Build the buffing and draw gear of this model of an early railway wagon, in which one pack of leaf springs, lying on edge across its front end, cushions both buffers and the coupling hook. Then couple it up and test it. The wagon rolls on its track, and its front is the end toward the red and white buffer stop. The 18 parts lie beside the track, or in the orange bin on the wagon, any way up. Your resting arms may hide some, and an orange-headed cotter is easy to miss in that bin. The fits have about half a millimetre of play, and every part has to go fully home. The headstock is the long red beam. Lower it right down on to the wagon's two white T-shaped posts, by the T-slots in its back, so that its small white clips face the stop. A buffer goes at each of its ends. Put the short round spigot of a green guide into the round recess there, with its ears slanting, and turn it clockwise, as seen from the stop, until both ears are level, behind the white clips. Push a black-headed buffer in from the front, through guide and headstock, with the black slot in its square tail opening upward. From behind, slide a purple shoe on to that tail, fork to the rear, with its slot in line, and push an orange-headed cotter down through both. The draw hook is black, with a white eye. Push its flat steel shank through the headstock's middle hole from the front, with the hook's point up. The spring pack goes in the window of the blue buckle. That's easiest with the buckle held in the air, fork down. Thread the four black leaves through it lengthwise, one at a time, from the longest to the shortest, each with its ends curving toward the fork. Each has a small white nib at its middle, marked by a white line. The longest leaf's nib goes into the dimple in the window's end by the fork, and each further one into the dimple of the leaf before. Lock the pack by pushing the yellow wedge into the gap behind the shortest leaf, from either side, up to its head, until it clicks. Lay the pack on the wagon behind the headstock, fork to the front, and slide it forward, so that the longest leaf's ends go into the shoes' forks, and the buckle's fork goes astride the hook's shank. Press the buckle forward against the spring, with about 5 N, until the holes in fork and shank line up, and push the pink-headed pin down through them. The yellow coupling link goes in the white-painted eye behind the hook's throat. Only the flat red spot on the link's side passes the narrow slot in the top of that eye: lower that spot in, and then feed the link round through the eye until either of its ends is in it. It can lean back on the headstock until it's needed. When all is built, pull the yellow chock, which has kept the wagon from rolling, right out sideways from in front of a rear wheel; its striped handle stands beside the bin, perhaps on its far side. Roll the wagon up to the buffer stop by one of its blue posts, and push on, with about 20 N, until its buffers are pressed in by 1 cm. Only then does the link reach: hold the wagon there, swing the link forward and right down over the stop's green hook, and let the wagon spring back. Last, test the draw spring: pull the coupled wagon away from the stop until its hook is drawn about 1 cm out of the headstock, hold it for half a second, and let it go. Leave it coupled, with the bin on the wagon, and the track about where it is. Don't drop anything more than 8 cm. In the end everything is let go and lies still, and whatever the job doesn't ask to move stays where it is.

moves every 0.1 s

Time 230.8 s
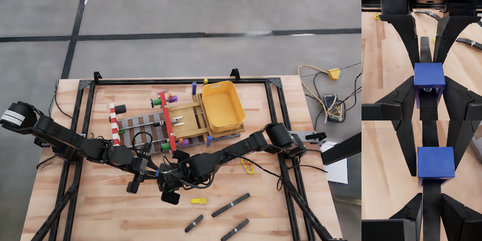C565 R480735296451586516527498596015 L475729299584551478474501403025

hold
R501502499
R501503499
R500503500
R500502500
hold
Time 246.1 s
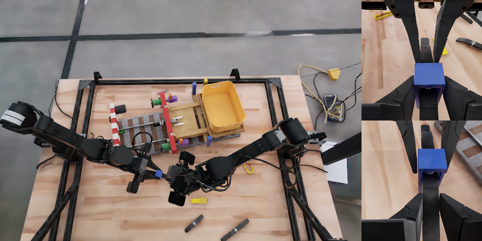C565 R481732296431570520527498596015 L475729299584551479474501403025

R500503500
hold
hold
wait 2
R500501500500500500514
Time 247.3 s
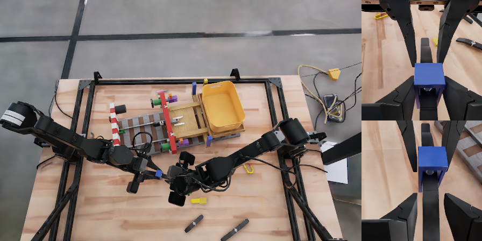C565 R482733296431570520527498596025 L475729299584551479474501403025

R513488497
R516485496
R515485495
R509492498
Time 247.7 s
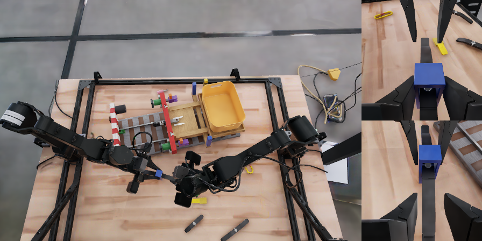C565 R487727294431569520526498596025 L475729299584551479474501403025

R504498499
hold
hold
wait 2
R506502492499497499500
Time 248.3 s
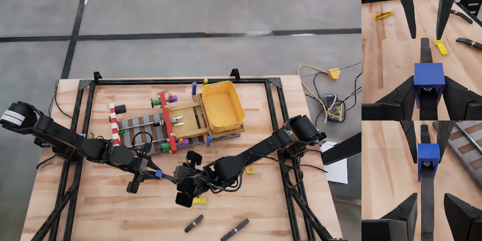C565 R488727294431570520526498596025 L475729299584551479474501403025

R523507472499490496500
R547513448499480493500
R571519432500472491500
R590526431501467489500
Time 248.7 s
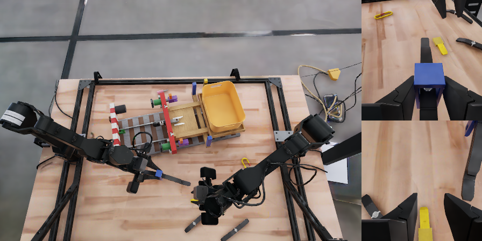C565 R509733273436577500497498600025 L475729299584551479474501403025

R601527440502465489500
R603528455502466489500
R594525471502469490500
R574520485502476492500
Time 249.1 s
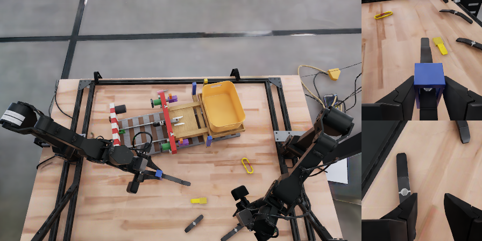C565 R548743257453585476454499589025 L475729299584551479474501403025

R546513494502485495500
R518505498500494498500
R504501500
hold
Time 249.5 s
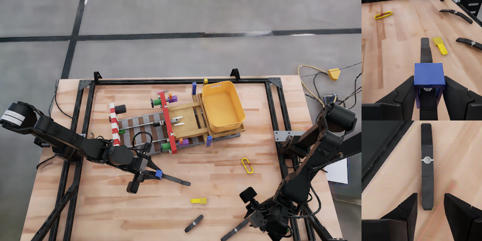C565 R556745256458587473446500584025 L475729299584551479474501403025

hold
hold
R494509496500500500507
R490519492500500500507
R489520493
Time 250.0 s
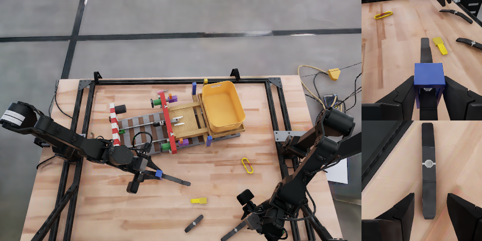C565 R554749255458587473446500584031 L475729299584551479474501403025

R492516494
R495510496
R498506498
R499502499
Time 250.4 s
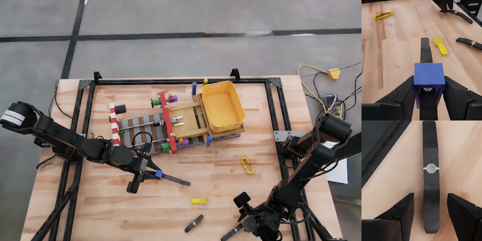C565 R552753253458587473446500584031 L475729299584551479474501403025

hold
hold
hold
R500500500500500500468
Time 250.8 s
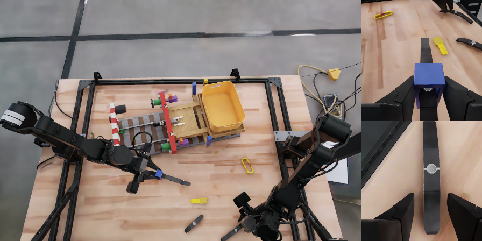C565 R552753253458587473446500584026 L475729299584551479474501403025

R499500500500500500468
R500500500500500500480
R500500501501500500486
R500500501500500500486
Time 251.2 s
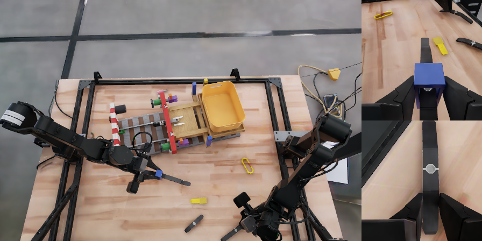C565 R552753253458587473446500584015 L475729299584551479474501403025

R500500500500500500486
R500497500
R500494500
R500489500
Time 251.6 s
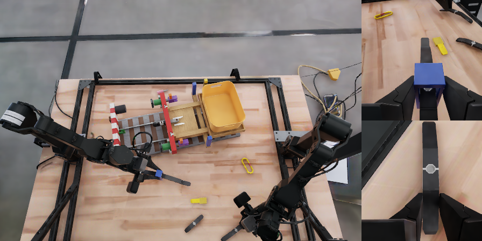C565 R552752253458587473446500584015 L475729299584551479474501403025

R500485500
R500479500
R500476501
R500483500
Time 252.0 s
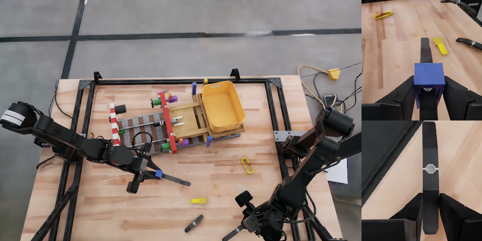C565 R552744253458587473446500584015 L475729299584551479474501403025

R500494500
hold
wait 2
R500490501
R500480500
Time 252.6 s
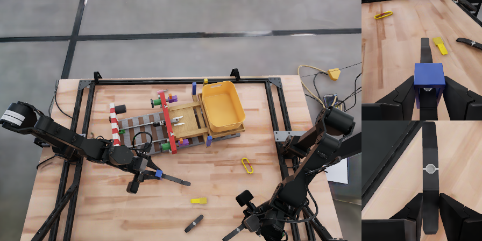C565 R552741253458587473446500584015 L475729299584551479474501403025

R500474499
R500475500
R500485500
R500495500
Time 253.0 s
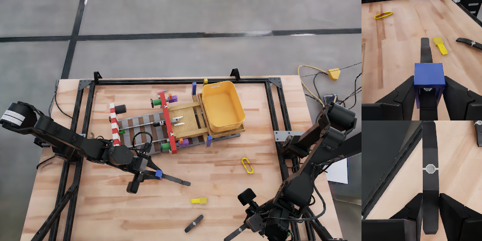C565 R552733253458587473446500584015 L475729299584551479474501403025

hold
hold
R493499503500503500490
R472496511500512501490
R447493523499523502490
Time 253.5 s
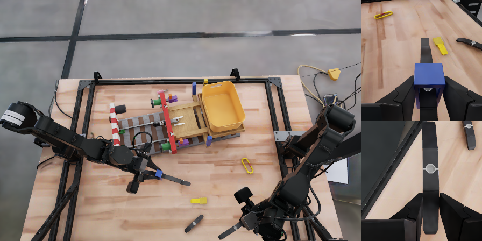C565 R545733256455586478455500589015 L475729299584551479474501403025

R428492538499533503490
R420491552500538504490
R421492562500538505490
R432493565499535505490
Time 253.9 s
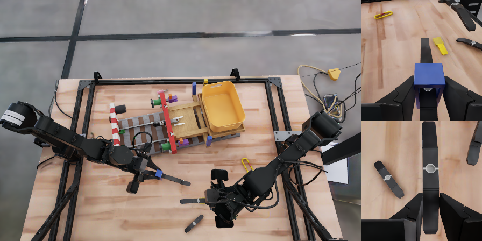C565 R514730277445583503504499600015 L475729299584551479474501403025

R448496558499529504490
R469497539500518502490
R488499516500507501490
R498499502
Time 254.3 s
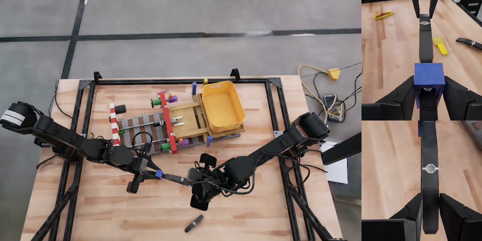C565 R503729290445582515526499597015 L475729299584551479474501403025

hold
hold
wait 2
R495500502
R490499503
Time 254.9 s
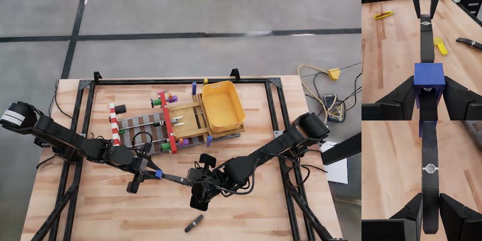C565 R502729290444582515526500597015 L475729299584551479474501403025

R487498503
R487499503
R486501504
R486501503
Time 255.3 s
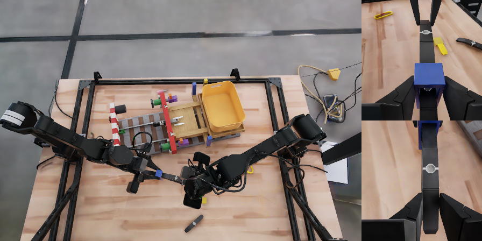C565 R497729292444582515526500597015 L475729299584551479474501403025

R486502503501500502490
R486503503501500503490
R486503503
R486502503
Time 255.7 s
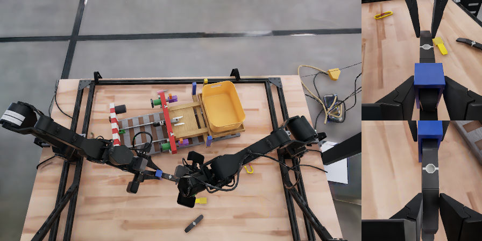C565 R491730293442580516526500597015 L475729299584551479474501403025

R486500503500500498490
R486499503499500496490
R487498503498500495490
R490499502499500495490
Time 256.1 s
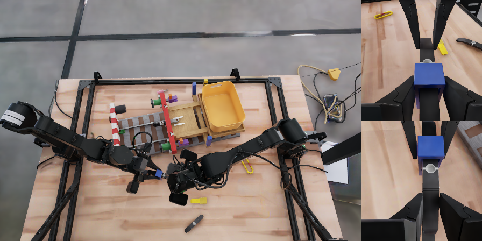C565 R486730295447583515526500596015 L475729299584551479474501403025

R492498501499500496490
R495499501
R496500501
R496501500
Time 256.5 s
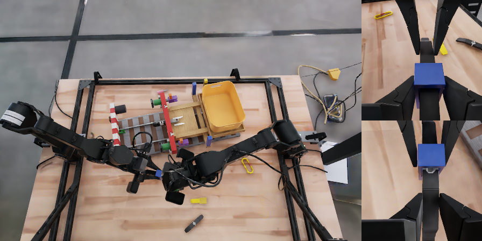C565 R484730295449585514527500596015 L475729299584551479474501403025

R495501501500500499490
R495501501
R495501501
R496501500
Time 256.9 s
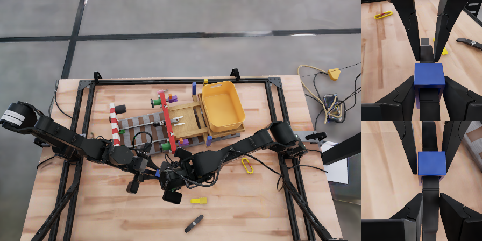C565 R482730296450585514527499596015 L475729299584551479474501403025

R498500500
hold
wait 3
R500502499
R500504500
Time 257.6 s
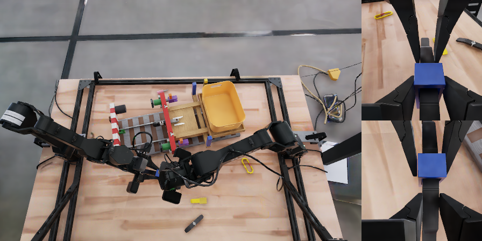C565 R481730296450585514527499596015 L475729299584551479474501403025

R500504500
R500503500
hold
hold
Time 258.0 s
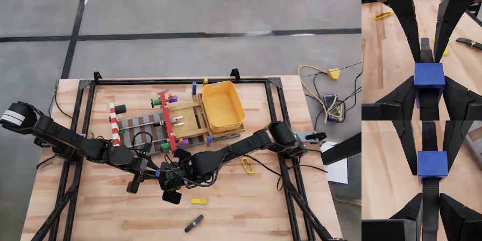C565 R481731296450585514527499596015 L475729299584551479474501403025

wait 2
R500501501500500499514
R500501500500500499512
R500500500500500500510
hold
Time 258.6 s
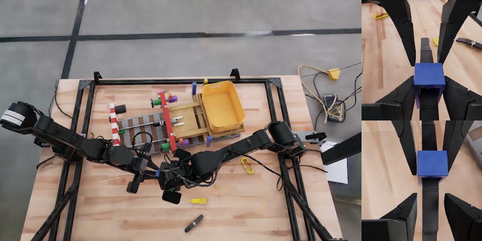C565 R481732296450586514527499596025 L475729299584551479474501403025

hold
hold
R508488498
R515477496
